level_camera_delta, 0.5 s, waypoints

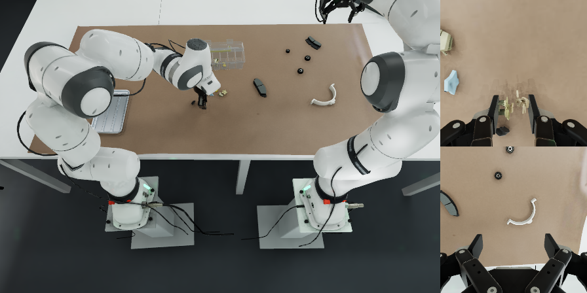R 418 650 819, 6 100 -6, 100 -6 -4, 87. L -90 958 679, -1 100 0, -11 -1 -99, 37. Camera 987, -2 90 43, 100 2 0

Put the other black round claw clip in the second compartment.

R500500500500500500501 L512511503501500500464
